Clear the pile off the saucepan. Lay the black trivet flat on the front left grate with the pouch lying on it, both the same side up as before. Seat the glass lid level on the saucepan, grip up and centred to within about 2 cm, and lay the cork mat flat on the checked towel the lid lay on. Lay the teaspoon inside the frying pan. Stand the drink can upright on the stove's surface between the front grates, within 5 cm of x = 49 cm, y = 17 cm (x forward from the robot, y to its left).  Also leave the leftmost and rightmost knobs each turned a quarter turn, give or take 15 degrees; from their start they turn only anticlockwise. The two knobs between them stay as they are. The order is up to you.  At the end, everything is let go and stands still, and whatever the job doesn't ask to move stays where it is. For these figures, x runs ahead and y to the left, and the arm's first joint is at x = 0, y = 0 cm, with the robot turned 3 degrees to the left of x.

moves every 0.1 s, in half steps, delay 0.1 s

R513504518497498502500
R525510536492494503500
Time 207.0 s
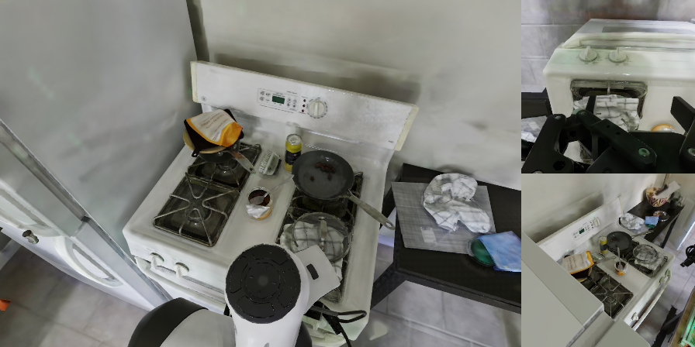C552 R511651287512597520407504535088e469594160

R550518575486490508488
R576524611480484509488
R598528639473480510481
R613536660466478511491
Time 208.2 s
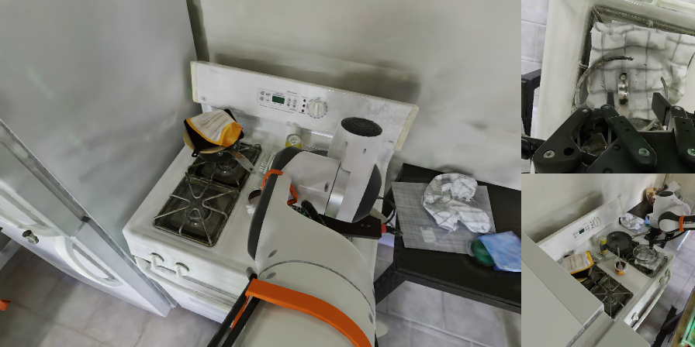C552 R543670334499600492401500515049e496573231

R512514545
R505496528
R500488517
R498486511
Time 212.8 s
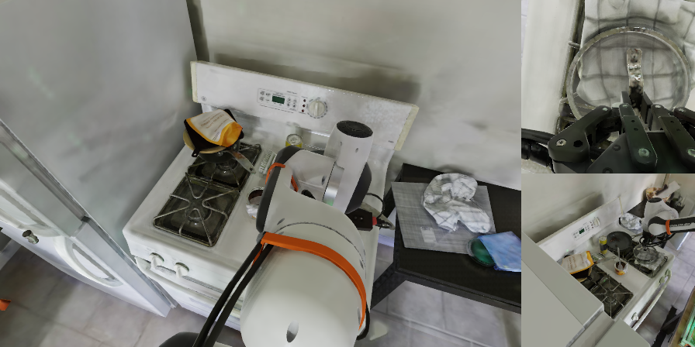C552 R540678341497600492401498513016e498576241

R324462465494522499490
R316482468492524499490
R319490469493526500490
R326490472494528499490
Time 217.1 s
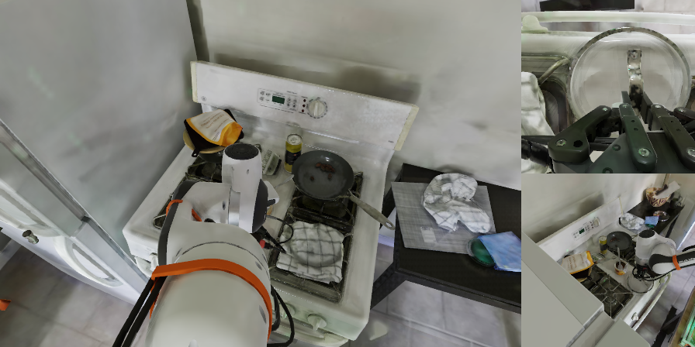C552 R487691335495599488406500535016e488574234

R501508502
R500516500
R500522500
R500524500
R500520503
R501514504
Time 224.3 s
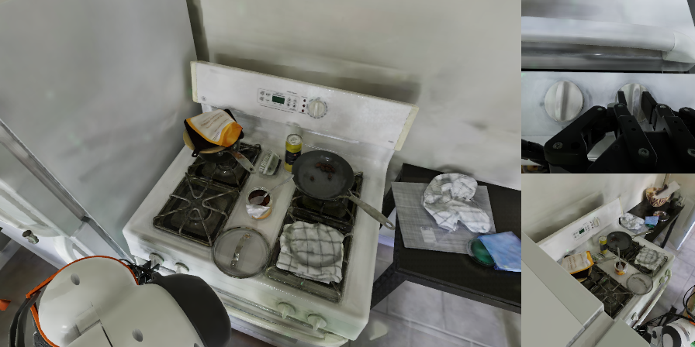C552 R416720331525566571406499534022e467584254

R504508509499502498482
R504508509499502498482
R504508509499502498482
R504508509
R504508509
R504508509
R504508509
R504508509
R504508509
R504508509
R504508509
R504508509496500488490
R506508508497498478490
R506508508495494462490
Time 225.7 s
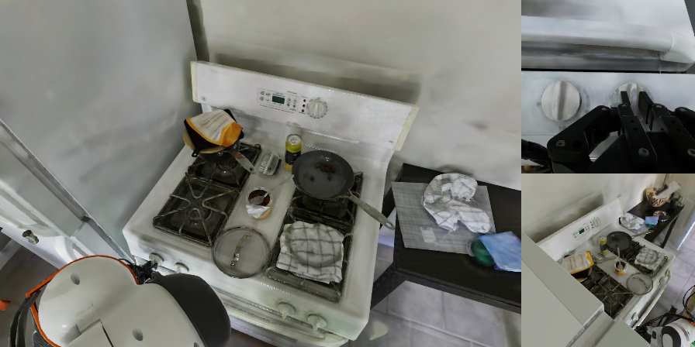C552 R415719331525566571406500533018e467585255

R507508510495492447490
R507506510494490440490
R507506510492490437490
R507506510492488437490
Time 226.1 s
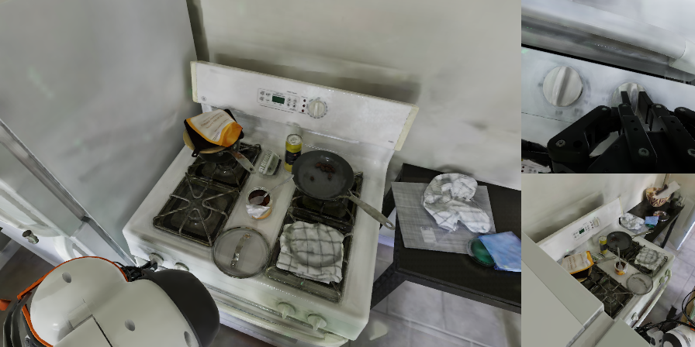C552 R416719331533560573406522525018e463587257

R507506510492488437490
R507506510492488437490
R506506513491486438490
R506506513491486438490
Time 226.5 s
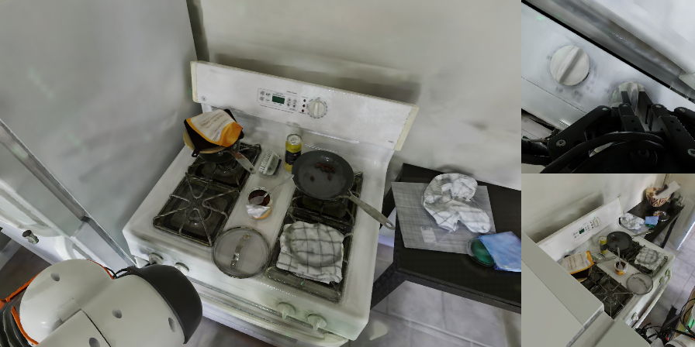C552 R416719331542550575414549515017e458591259

R506506513489486436490
R506506513488484438490
R506506513489482439490
R506506513489482439490
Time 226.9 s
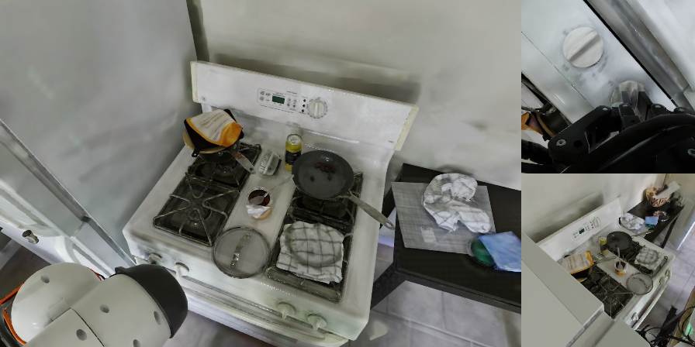C552 R416719331548541578431572504016e453595261

R505506514487480440490
R505506514486480439490
R505506514486480439490
R505506514486480442490
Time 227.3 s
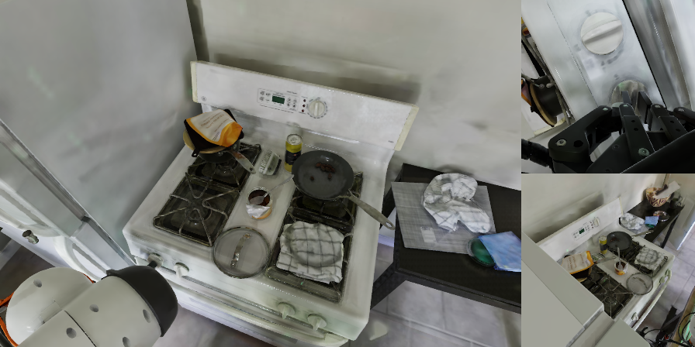C552 R416719331548532581454589492016e449598261

R505506514485480444490
R505506514487484453490
R505506514489488461490
R505508514494492475490
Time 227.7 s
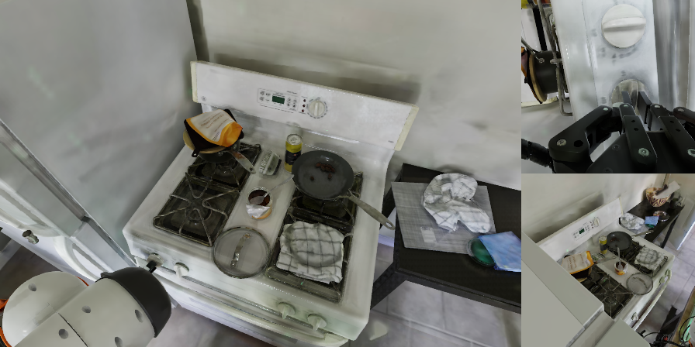C552 R416719331547526584479596482015e447599261

R505508514497496485490
R505508514499498491490
R505508514500500493490
R505508514501500494519
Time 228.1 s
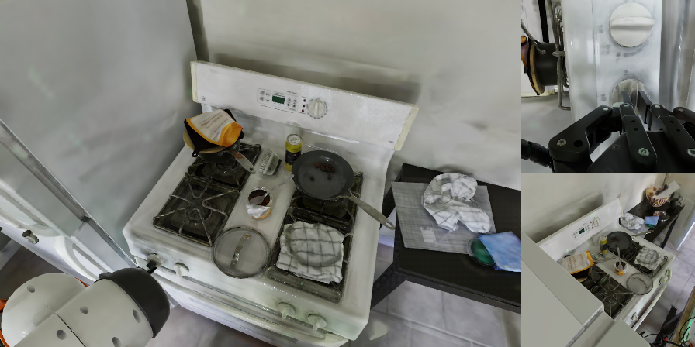C552 R416719331546525585486597479015e446600261

R505508514499502496519
R505508514500502497519
R503508510500502497510
R497506507
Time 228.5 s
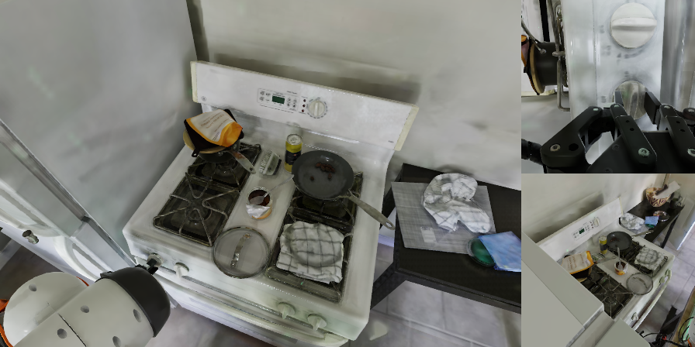C552 R417719332546524585487597479033e446600261

R496504505
R498504504
R498504504
R498504504
R498504504
R498504504
R498504504
R498502504
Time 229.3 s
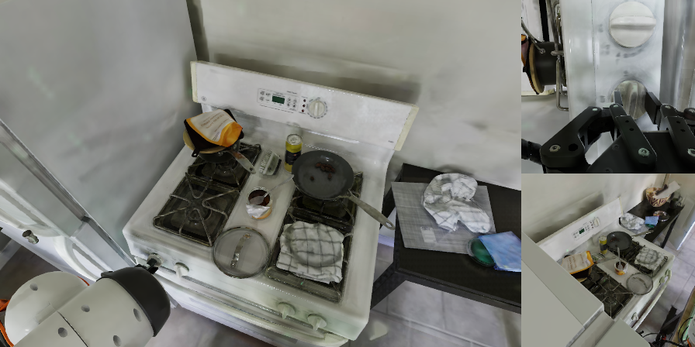C552 R416719332546524585487597479034e446601262

hold
hold
R503496500
R503496498
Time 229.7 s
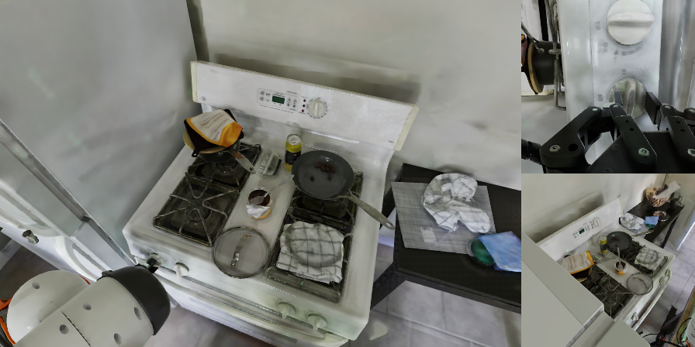C552 R416720333547524585487597479034e446601262

R503496498
R502496499
R500498497
R500498497
R500498497
R500496497
R500496497
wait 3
R495492479
R487488458
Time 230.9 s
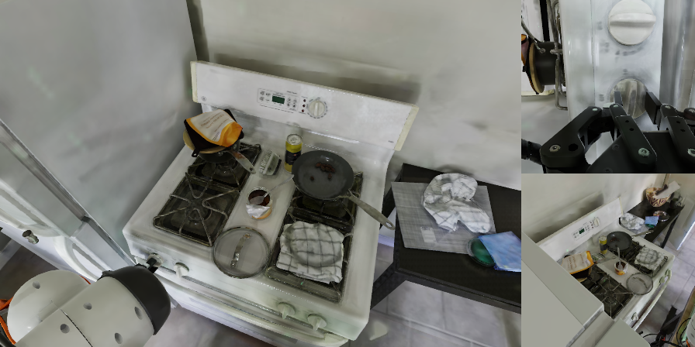C552 R416720333547524585488597480034e446602262

R498442452505494497500
R514400454511488495500
R535354470516482491509
R551318486520478491509
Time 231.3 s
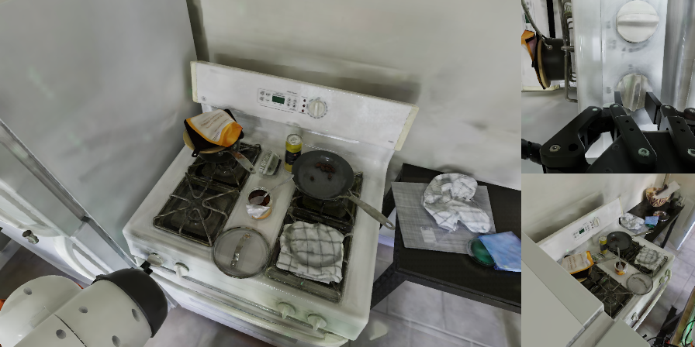C552 R414714328545521587490598482035e447598259

R565302508523474491511
R572302522521470492500
R581330555515474494507
R588356582511476495500
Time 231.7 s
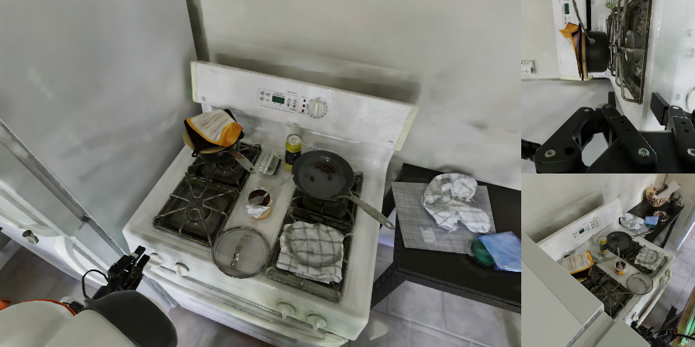C552 R419689332536508593496600493047e457584247

R589398611505484497500
R584436632500488497500
R574468643494494499500
R563488651493496500500
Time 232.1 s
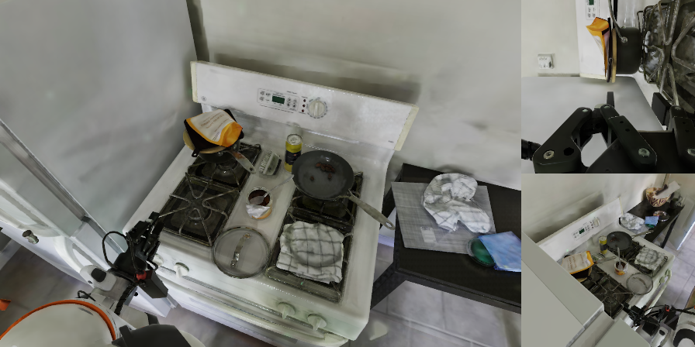C552 R430673347530502595498600499050e468577238

R552496660491498501500
R543504665492500503500
R536514661492502503500
R530520657492504503500
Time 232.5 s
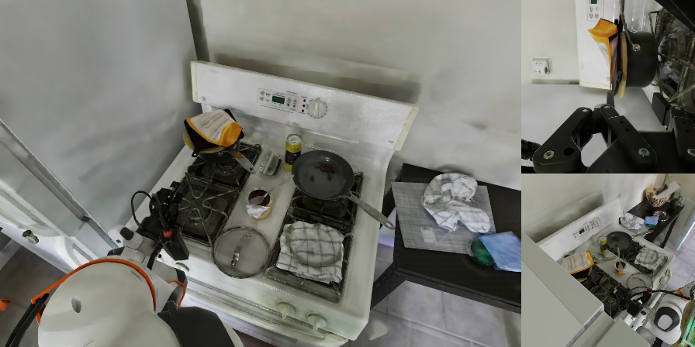C552 R442668372530503595499600498050e472579246

R523522648492504503500
R520522643494506502500
R515520629494504502500
R513518618495504503500
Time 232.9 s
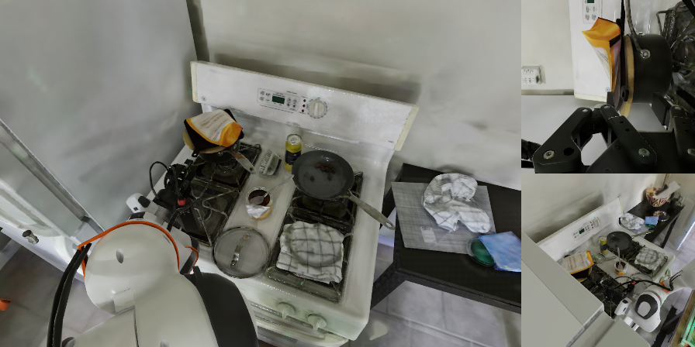C552 R448669393534504594499600497050e473585257

R509518596
R507516579
R504516561
R503512552496496501500
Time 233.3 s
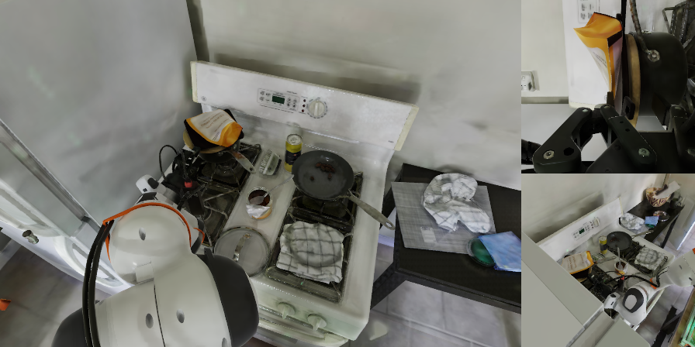C552 R451670405537504593498600496050e473591265

R499510537496496501500
R495508523496494501500
R492508513497494502500
R491506509497494502500
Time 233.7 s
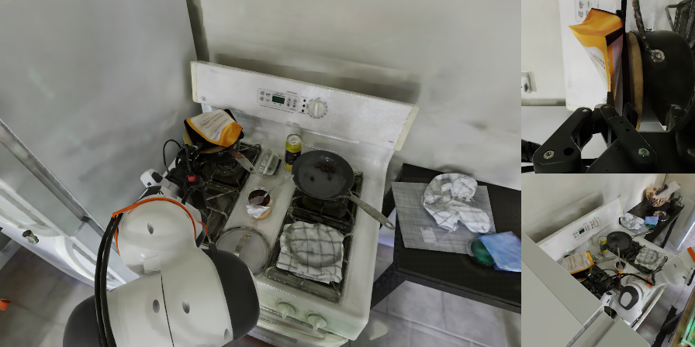C552 R452671410537504593498600496050e473594269

R492506506497496502500
R493506505497496502500
R493506505497496502500
R493506505497496502500
R493506505497496502500
R493506505497496502500
R493506505
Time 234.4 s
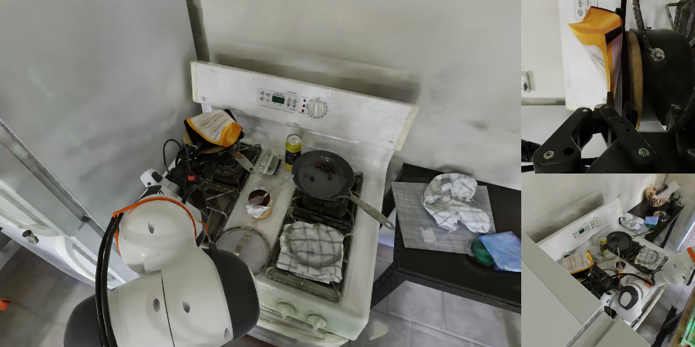C552 R452671410537504593498600496050e473594269

R495504503
R496502501
R496500501
R496500501
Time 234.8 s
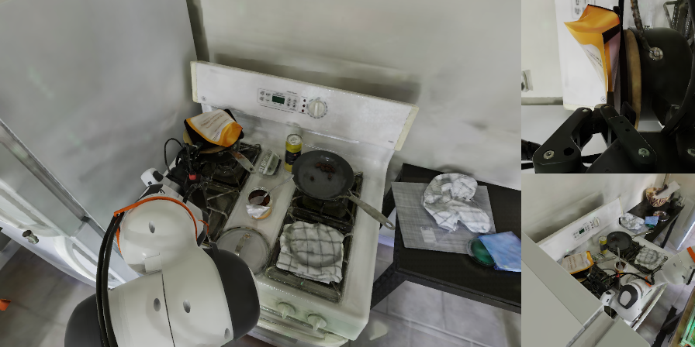C552 R452672411536506593498600495050e473594269

R496500501
R494500499
R494500499
R494500499
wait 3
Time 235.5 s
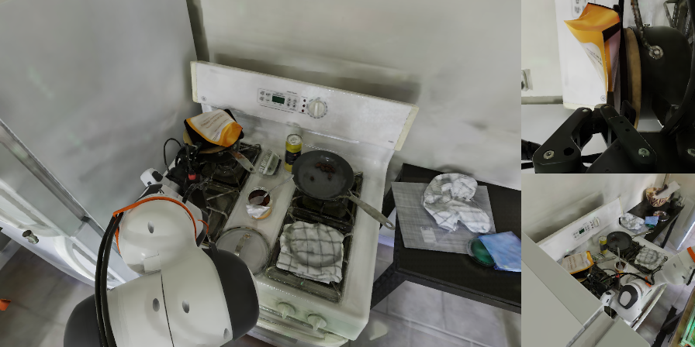C552 R451672411536506593498600495050e473594269

hold
hold
hold
R500498500501500502460
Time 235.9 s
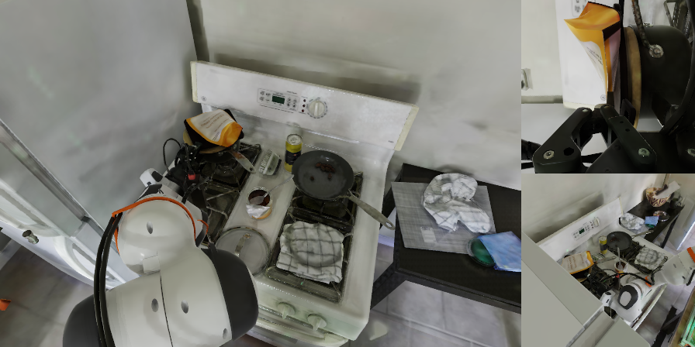C552 R451672411535506593498600494050e473594269

R500494500501500502460
R500494500500500500460
R500496500500500500463
R502496499500500500472
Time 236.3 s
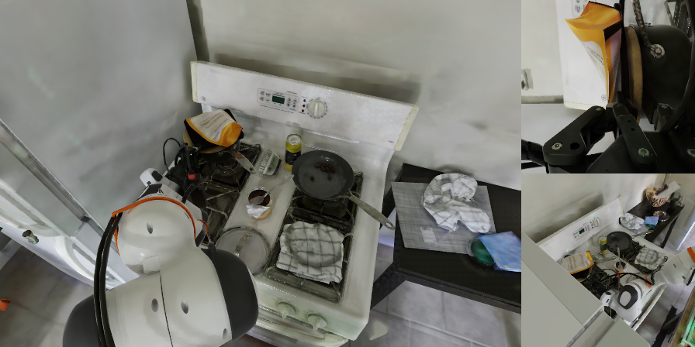C552 R451671411535506593498600495028e473594269

R503498498498500501480
R500486493506500498480
R497472490512500496480
R479470498514502495490
R462470505514506495490
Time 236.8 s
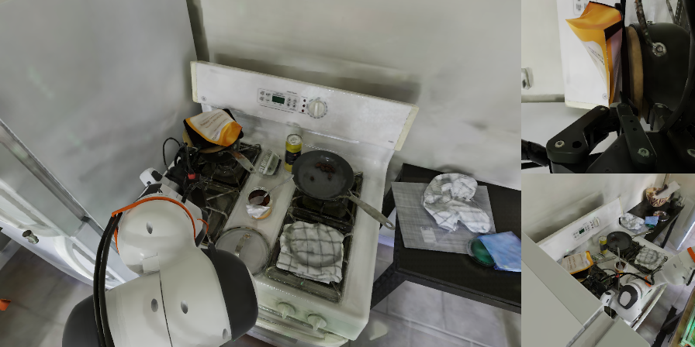C552 R450671411535505594498600496020e472594269

R453478513509508496490
R449486521506510498490
R471500521502512499490
R490508517497512500490
